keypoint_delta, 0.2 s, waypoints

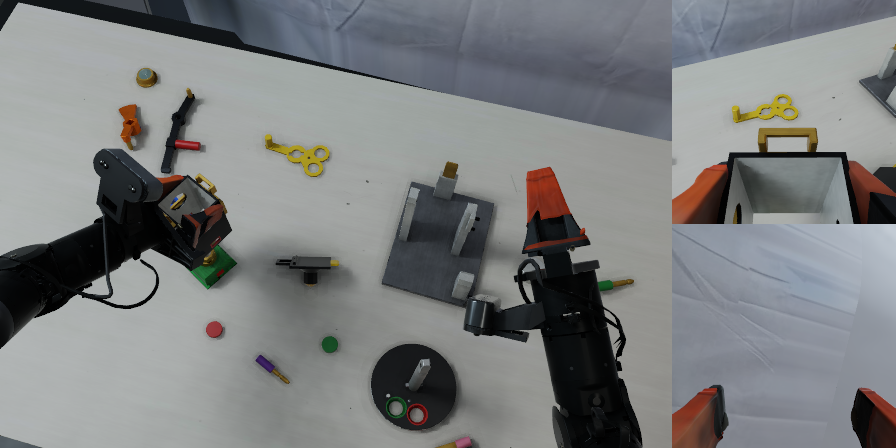R 192 528 282, -17 -31 93, -34 -87 -35, 70. L -178 726 375, 59 48 65, 75 -4 -66, 58. Camera 895, 0 91 42, 100 0 0

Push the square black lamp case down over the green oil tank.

R501500500498495498500503501 L499512495469505526530501472
